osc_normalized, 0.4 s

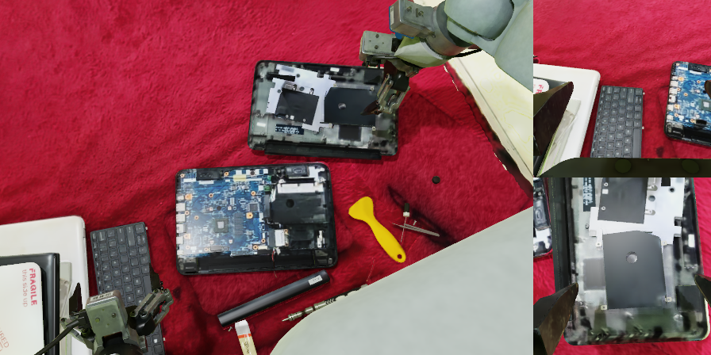R 438 -290 95, 15 39 -91, 87 -49 -8, 94. L 302 198 226, 80 -14 -58, -16 -99 1, 101. Camera 101 56 1192, 23 -11 -97, -43 -90 0

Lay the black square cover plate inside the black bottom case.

[-0.009, -0.027, 0.317, 0.004, -0.003, 0.009, -1.00, 0.000, 0.000, 0.000, 0.000, 0.000, 0.000, -1.00]
